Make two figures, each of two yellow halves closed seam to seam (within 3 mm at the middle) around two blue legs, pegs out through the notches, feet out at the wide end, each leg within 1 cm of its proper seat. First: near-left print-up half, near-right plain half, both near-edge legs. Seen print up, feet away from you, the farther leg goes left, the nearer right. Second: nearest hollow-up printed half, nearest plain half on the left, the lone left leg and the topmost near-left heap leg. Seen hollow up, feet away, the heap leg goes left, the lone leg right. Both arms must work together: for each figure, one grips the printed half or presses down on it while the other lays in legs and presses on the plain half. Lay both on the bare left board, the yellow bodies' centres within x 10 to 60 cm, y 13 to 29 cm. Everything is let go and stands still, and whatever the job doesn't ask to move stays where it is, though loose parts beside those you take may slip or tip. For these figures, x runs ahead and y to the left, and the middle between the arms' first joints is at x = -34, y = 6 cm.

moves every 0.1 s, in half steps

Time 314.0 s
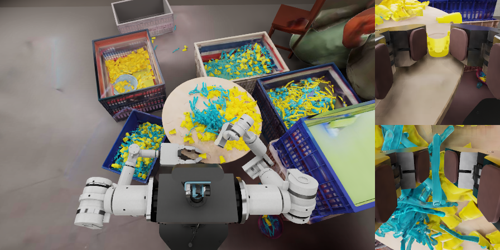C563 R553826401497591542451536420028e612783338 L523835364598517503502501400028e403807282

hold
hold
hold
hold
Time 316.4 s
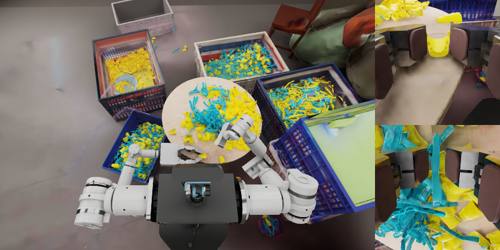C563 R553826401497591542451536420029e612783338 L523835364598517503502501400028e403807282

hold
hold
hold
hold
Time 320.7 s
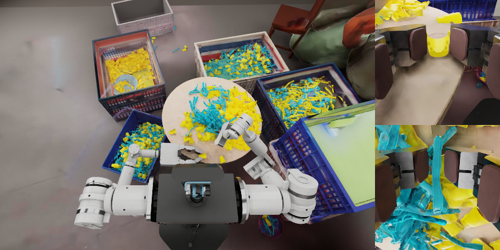C563 R554830403497591541451535420029e614783338 L523835364598517503502501400028e403807282

hold
hold
hold
R503500500500500500494
R504498499500500500494
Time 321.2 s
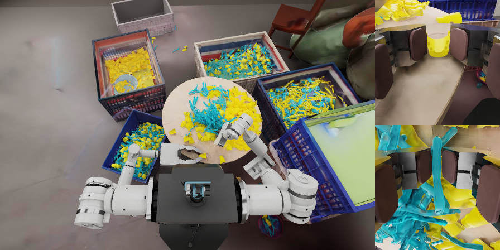C563 R554830403497591541451535420023e614783338 L523835364598517503502501400028e403807282

R503500500
R500504503
R500506503500500500490
R501506501500500500490
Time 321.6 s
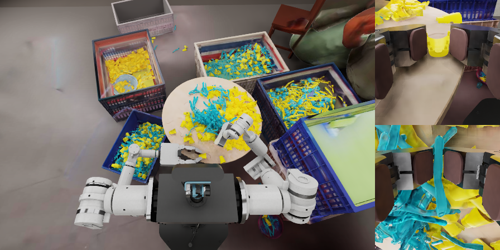C563 R554831403497591541451535420012e614783338 L523835364598517503502501400028e403807282

hold
R501502501500500500505
hold
hold
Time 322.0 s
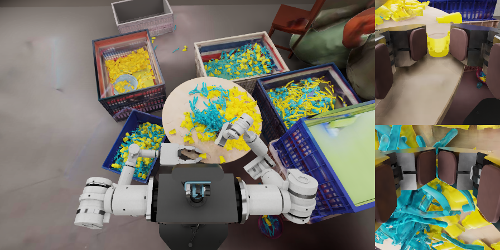C563 R554831403497591541451534420013e615783338 L523835364598517503502501400028e403807282

R500500500
hold
hold
hold
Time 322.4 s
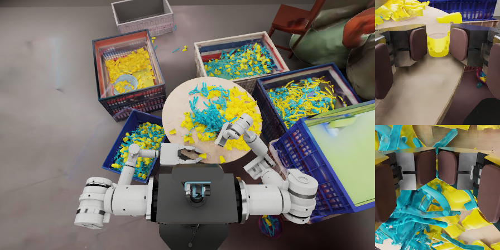C563 R555831403497591541451535420013e615783338 L523835364598517503502501400028e403807282

hold
R500494497
R500488494
R502484493500500500518
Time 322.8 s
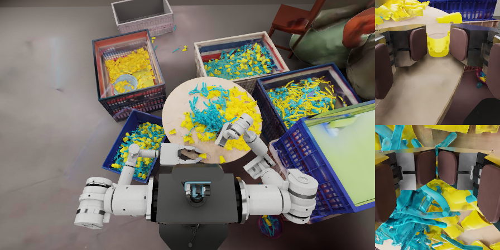C563 R555830402498591541451535420018e614783338 L523835364598517503502501400028e403807282

R500480492501500501518
R500478492494502503524
R502478490487504504516
R502474490487502504523
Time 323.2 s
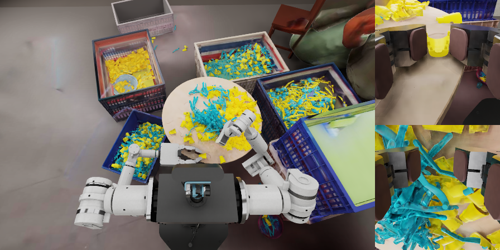C563 R555826400497593537449530420048e612781341 L523835364598517503502501400028e403807282

R502476490490502504517
R502476490491502505524
R502476490493502507517
R503476492495502510523
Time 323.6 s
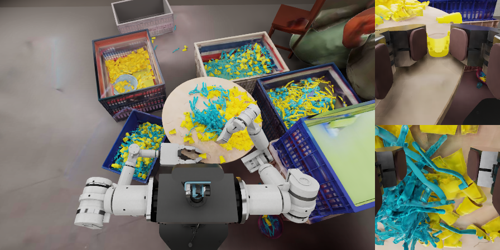C563 R556821398494595531447523418083e611777344 L523835364598517503502501400028e403807282

R503478489498502510517
R503488494500500506506
hold
hold
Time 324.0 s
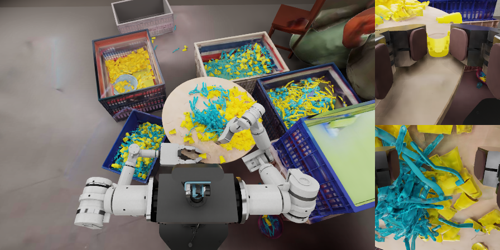C563 R556818396490595529446519418101e612777344 L523835364598517503502501400028e403807282

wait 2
R500500503496492498500
R500502506490482498500
R502502511490470501500
R505502514489462502500
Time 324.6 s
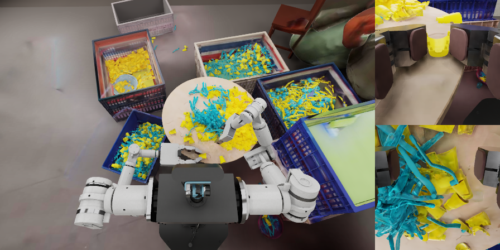C563 R556818397485597521462514409101e615775347 L523835364598517503502501400028e403807282

R508498517494452505500
R506490522501444510500
R509488522501444510500
R509488522500442508500
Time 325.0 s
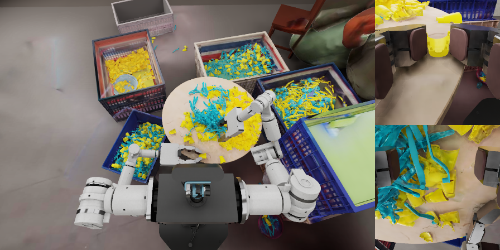C563 R556817401472595511503513401101e624770349 L523835364598517503502501400028e403807282

R507490523498440507500
R506492524495442507500e504456531
R506494522494450505500e490454533
R502496517496454504500
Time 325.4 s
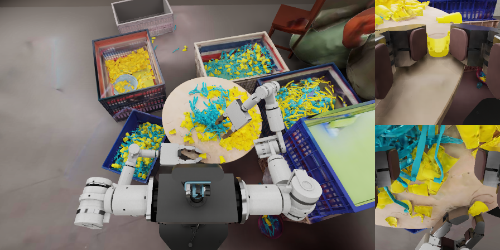C563 R558816406466594495543511410101e626762355 L523835364598517503502501400028e403807282

R501520513497466503500
R501544510496478501500
R500532503497488500500
R500508500
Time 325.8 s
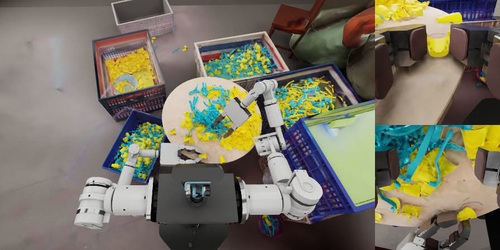C563 R558820407466593489555510417101e625759357 L523835364598517503502501400028e403807282

R500500500500500500500
R500500500500500500500
hold
hold
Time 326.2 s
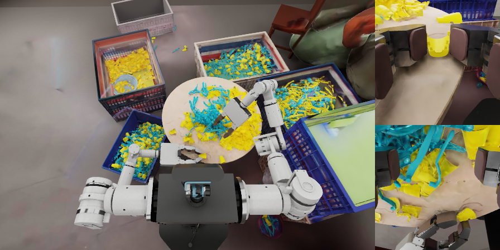C563 R558820408466593489555511417101e625759357 L523835364598517503502501400028e403807282

hold
hold
R501498499500500500475
R503498497500500500475
R502498496500500500478
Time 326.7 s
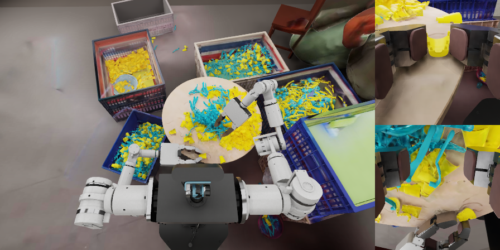C563 R558820408466593489555511417076e625759357 L523835364598517503502501400028e403807282

R500498494500500500474
R491504490504496496500
R482508486509494492492
R478508485510492491485
